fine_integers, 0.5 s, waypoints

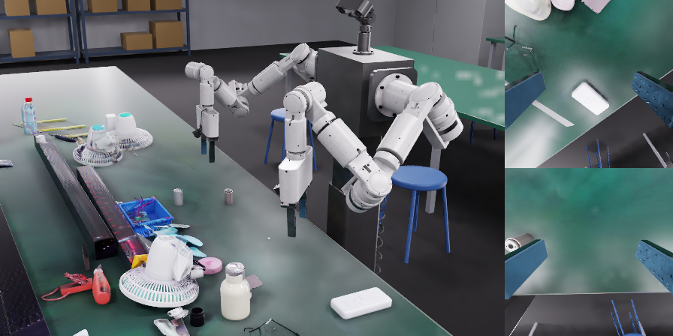R 408 -417 143, 1 1 -100, 1 -100 -1, 94. L 409 420 229, -6 -3 -100, -64 -76 6, 94. Camera 991 1675 880, -32 -88 -34, -94 34 0
40756,-41656,14255,-31348,-225,-197,9400,40891,42011,22895,29026,-10613,-751,9400

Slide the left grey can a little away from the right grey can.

40681,-40260,13616,-31319,1408,-66,9400,40891,42011,22895,29026,-10613,-751,9400
